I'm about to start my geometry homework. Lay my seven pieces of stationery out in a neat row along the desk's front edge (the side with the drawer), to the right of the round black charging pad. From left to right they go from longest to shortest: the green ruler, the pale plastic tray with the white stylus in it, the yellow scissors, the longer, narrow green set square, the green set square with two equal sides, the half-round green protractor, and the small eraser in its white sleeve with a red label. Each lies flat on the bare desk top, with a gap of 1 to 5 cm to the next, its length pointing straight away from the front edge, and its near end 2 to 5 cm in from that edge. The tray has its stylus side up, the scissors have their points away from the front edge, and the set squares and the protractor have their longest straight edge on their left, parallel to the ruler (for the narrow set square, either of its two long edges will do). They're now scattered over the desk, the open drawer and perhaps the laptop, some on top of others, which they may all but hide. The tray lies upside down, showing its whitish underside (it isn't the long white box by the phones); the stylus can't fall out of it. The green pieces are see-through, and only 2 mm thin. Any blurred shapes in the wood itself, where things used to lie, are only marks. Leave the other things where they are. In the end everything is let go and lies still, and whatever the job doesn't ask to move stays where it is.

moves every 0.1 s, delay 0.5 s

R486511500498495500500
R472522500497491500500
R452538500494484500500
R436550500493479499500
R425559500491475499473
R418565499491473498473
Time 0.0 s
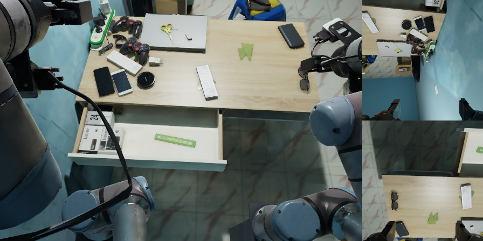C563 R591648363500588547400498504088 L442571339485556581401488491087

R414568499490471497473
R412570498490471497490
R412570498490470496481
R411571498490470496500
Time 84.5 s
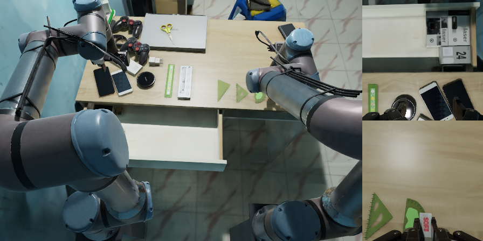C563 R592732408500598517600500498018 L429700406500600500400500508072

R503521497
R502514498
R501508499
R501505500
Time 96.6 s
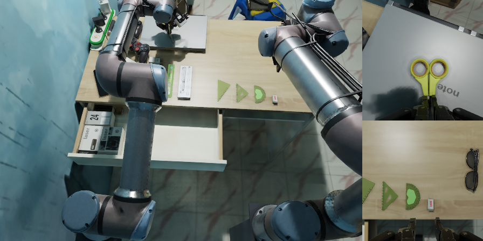C563 R592700405500600500600500492031 L477742500496599512596500529004

L500497500
hold
hold
hold
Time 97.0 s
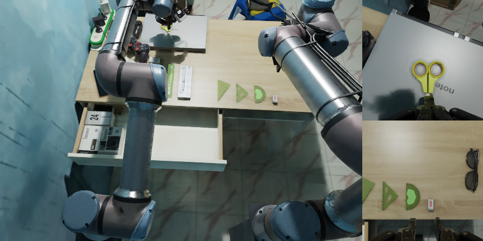C563 R592700405500600500600500492031 L477735500496599512596500529000

hold
hold
hold
hold
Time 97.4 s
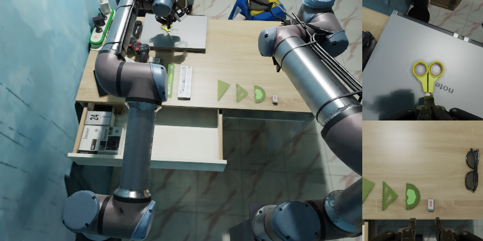C563 R592700405500600500600500492031 L477735501496599512596500529000

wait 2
L500501500500500500540
L500501500500500500540
L500500500500500500540
L500500500500500500540
L500500500500500500540
L500500500500500500529
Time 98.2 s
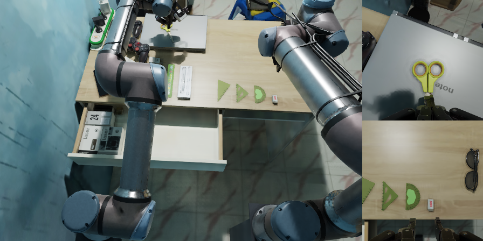C563 R592700405500600500600500492031 L477735500496599512596500529000

L500500500500500500515
L500500500500500500514
L500500500500500500506
hold
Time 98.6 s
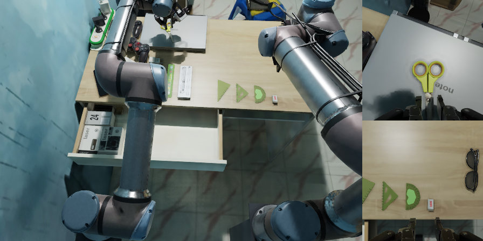C563 R592700405500600500600500492031 L477735501496599512596500529040

hold
hold
hold
hold
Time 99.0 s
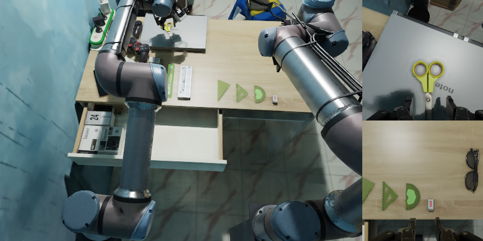C563 R592700405500600500600500492031 L477735501496599512596500529055

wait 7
L500511500498500499482
L500522499497500499482
L500527498497500499482
L500530498497500499490
L500525498498500499493
L500521498
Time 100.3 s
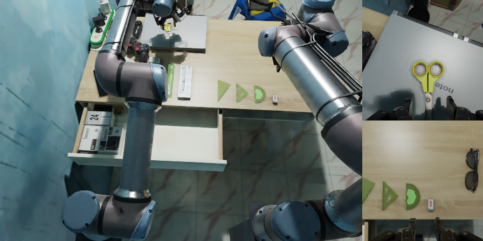C563 R592700405500600500600500492031 L477735500496599512596500529054

L500516499
L500512499
L500509499
L500508499
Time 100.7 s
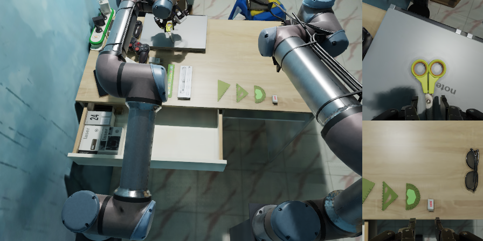C563 R592700405500600500600500492031 L477740500497599510596500529036

L500507500
L500505500
L500505500
L500504500
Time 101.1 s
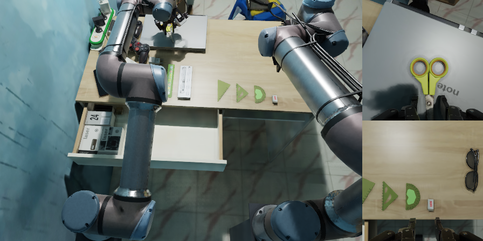C563 R592700405500600500600500492031 L477743500497599510596500529036

L500503500
L500502500
hold
hold
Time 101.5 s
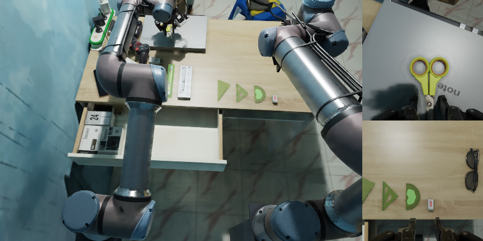C563 R592700405500600500600500492031 L477744500497600510596500529036

hold
hold
L499500500500500500490
L499500500500500500490
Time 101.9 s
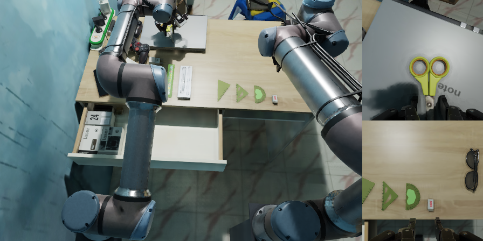C563 R592700405500600500600500492031 L477744500497600509596500529036

L500500500500500500484
L500500499500500500484
L500500499500500500486
L500500499500500500489
L500500499500500501487
L500500500500500501489
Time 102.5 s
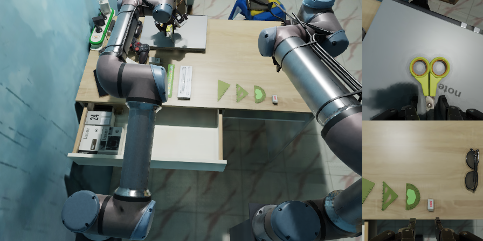C563 R592700405500600500600500492031 L477745500497600509596500530029

L500500500500500501485
L500500500500500501486
L500491500500500500486
L501482500500500500486
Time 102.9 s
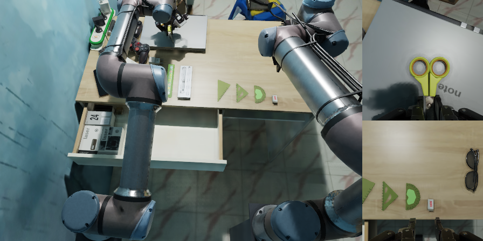C563 R592700405500600500600500492031 L477745500498600510596499529016

L500471500500500500486
L500462500
L500467500
L500474500
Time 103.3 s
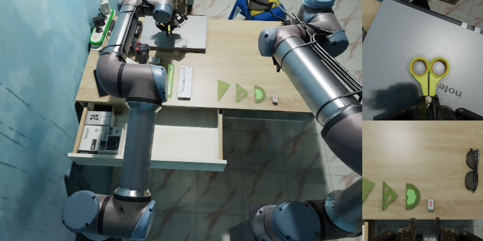C563 R592700405500600500600500492031 L477744500497600509596500529014

L500483501
L501489501
L501492501
L501495501
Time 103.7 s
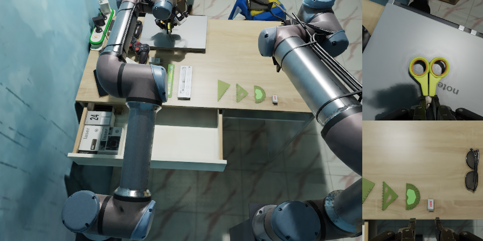C563 R592700405500600500600500492031 L477739500497600509596500529014

L500497500
hold
hold
hold
